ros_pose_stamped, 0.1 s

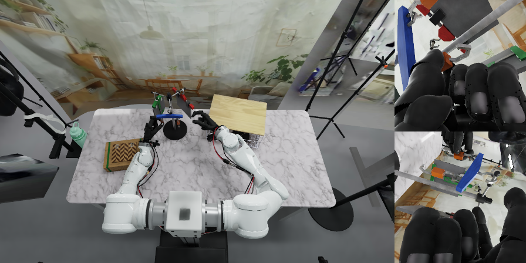R 528 -9 318, 1 93 36, -93 -12 34, 40, tips -6 -120 195, 15 -159 195, 11 -119 113, 15 -111 103, 21 -115 96. L 568 185 245, 43 -87 23, 88 47 12, 12, tips -20 146 196, -15 153 196, -11 118 119, -7 115 105, 2 117 92. Camera -141 -50 1289, 52 2 -85, 2 -100 -1
right_pose: {position: {x: 0.5279, y: -0.0085, z: 0.3183}, orientation: {x: -0.316, y: 0.469, z: 0.678, w: 0.469}}
right_gripper: {position: 0.0402}
right_thumb: {thumb_x: -0.0058, thumb_y: -0.1196, thumb_z: 0.1950}
right_index: {index_x: 0.0146, index_y: -0.1589, index_z: 0.1950}
right_middle: {middle_x: 0.0105, middle_y: -0.1191, middle_z: 0.1134}
right_ring: {ring_x: 0.0147, ring_y: -0.1112, ring_z: 0.1030}
right_little: {little_x: 0.0208, little_y: -0.1149, little_z: 0.0961}
left_pose: {position: {x: 0.5676, y: 0.1845, z: 0.2454}, orientation: {x: 0.357, y: 0.505, z: -0.372, w: 0.692}}
left_gripper: {position: 0.0116}
left_thumb: {thumb_x: -0.0200, thumb_y: 0.1457, thumb_z: 0.1962}
left_index: {index_x: -0.0150, index_y: 0.1532, index_z: 0.1959}
left_middle: {middle_x: -0.0112, middle_y: 0.1181, middle_z: 0.1190}
left_ring: {ring_x: -0.0072, ring_y: 0.1145, ring_z: 0.1053}
left_little: {little_x: 0.0019, little_y: 0.1173, little_z: 0.0921}

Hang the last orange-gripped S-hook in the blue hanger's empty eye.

right_pose: {position: {x: 0.5278, y: -0.0085, z: 0.3184}, orientation: {x: -0.316, y: 0.469, z: 0.679, w: 0.468}}
right_gripper: {position: 0.0400}
right_thumb: {thumb_x: -0.0059, thumb_y: -0.1192, thumb_z: 0.1951}
right_index: {index_x: 0.0144, index_y: -0.1592, index_z: 0.1953}
right_middle: {middle_x: 0.0106, middle_y: -0.1191, middle_z: 0.1135}
right_ring: {ring_x: 0.0147, ring_y: -0.1112, ring_z: 0.1029}
left_pose: {position: {x: 0.5630, y: 0.1804, z: 0.2408}, orientation: {x: 0.333, y: 0.523, z: -0.393, w: 0.679}}
left_gripper: {position: 0.0000}
left_thumb: {thumb_x: -0.0209, thumb_y: 0.1449, thumb_z: 0.1966}
left_index: {index_x: -0.0151, index_y: 0.1534, index_z: 0.1959}
left_middle: {middle_x: -0.0112, middle_y: 0.1181, middle_z: 0.1189}
